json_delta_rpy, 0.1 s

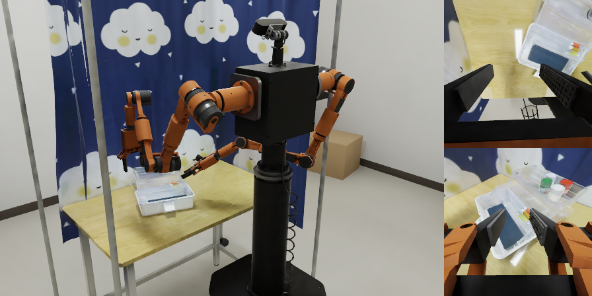R 436 147 153, 63 54 -56, 64 -77 -2, 40. L 464 403 242, 3 -1 -100, 1 -100 1, 73. Camera -1038 1140 935, 72 -60 -34, -64 -77 0

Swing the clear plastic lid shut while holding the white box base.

{"right": {"position": {"x": -20.4, "y": -4.0, "z": 1.3}, "rotation": {"roll": 0.3, "pitch": -1.0, "yaw": 0.1}, "grip": 0.56}}
